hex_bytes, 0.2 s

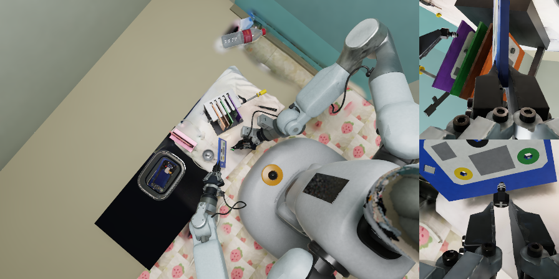R 116 1168 87, -62 74 -26, 11 42 90, 10. L 37 1150 19, 22 50 83, -94 35 4, 5. Camera 1286, 0 99 10, 100 0 0

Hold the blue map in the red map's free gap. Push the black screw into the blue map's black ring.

82F7EB8237DC80083DFFF7FE7FD8087EE7F9843FFF
